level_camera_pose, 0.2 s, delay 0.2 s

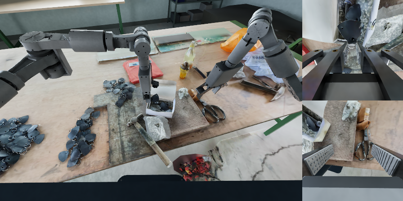R 262 467 424, -7 98 16, 92 0 38, 81. L -17 507 437, 5 100 5, -3 6 -100, 19. Base. Head 0 50. Camera 621, 0 77 64, 100 0 0
R566617356493598516592500538081 L496627359505600505497506400019 B500500500 E500500

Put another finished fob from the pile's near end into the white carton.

L497628359505600506496506400015
